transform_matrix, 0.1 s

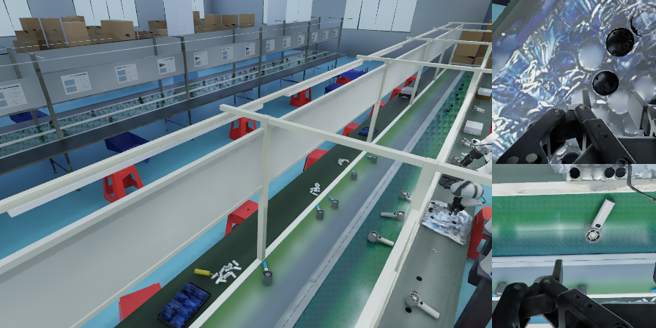R 345 -273 393, 45 1 -89, 2 100 2, 88. L 273 -181 50, 3 0 -100, 71 70 3, 42. Camera 415 2119 1449, 54 -68 -49, -78 -62 0
right matrix: -0.893 0.023 0.450 0.345 0.032 0.999 0.011 -0.273 -0.450 0.024 -0.893 0.393; gripper: 0.088
left matrix: -0.700 0.713 0.034 0.273 0.713 0.701 0.003 -0.181 -0.021 0.026 -0.999 0.050; gripper: 0.042

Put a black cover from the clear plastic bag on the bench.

left matrix: -0.703 0.710 0.033 0.275 0.711 0.704 0.000 -0.185 -0.023 0.024 -0.999 0.046
